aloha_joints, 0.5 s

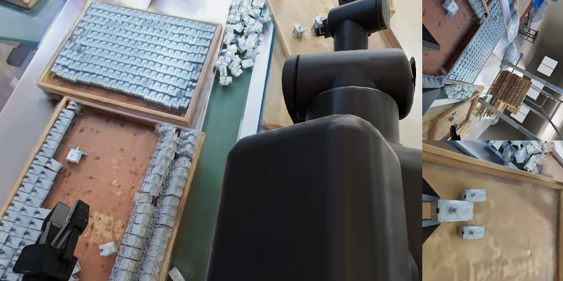R joints 16 -14 -90 -95 21 65 51, -71 -766 77, 26 -51 -82, -89 -46 1, 20. L joints -81 52 -106 -109 94 3 -26, 402 -26 267, 5 -98 -21, -86 -15 48, 45. Camera 124 32 830, 9 -41 -91, -98 -22 0
[-1.419, 0.914, -1.854, -1.904, 1.638, 0.044, -0.447, 0.42, 0.281, -0.252, -1.564, -1.650, 0.363, 1.135, 0.888, 0.19]

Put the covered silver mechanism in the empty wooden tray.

[-1.426, 0.970, -1.863, -2.044, 1.726, 0.086, -0.197, 0.43, 0.254, -0.239, -1.569, -1.590, 0.354, 1.068, 0.856, 0.00]
